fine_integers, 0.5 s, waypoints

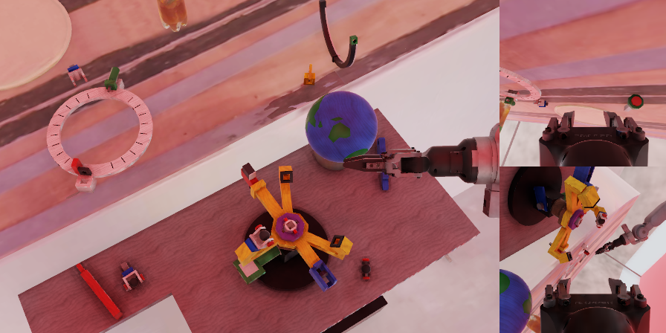R 519 -59 121, -11 98 -19, -57 9 82, 62. L 426 602 71, 84 13 -52, -27 95 -19, 49. Camera 99 29 882, 45 8 -89, 18 -98 0
51918,-5908,12053,-7565,20808,17824,6187,42629,60157,7064,-3971,20793,-362,4850

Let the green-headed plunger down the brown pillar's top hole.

52037,-6031,12069,-6637,20823,18172,6242,41110,68673,4455,-2954,19250,2011,4940
